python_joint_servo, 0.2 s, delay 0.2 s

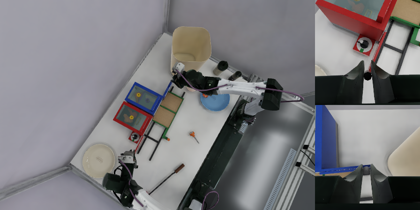R joints 14 103 71 0 12 7, 497 -216 153, 87 0 -50, 0 -100 0, 13. L joints 10 113 90 -37 56 53, 467 259 147, 42 -76 -49, -87 -49 2, 13. Camera 405 95 986, 10 -15 -98, -84 -54 0
right.servo_j([0.241, 1.790, 1.244, -0.001, 0.208, 0.122])
right.gripper.move(0.013)
left.servo_j([0.167, 1.980, 1.577, -0.639, 0.975, 0.930])
left.gripper.move(0.013)

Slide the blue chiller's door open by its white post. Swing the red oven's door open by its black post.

right.gripper.move(0.000)
left.servo_j([0.164, 1.966, 1.556, -0.616, 0.951, 0.914])
left.gripper.move(0.042)
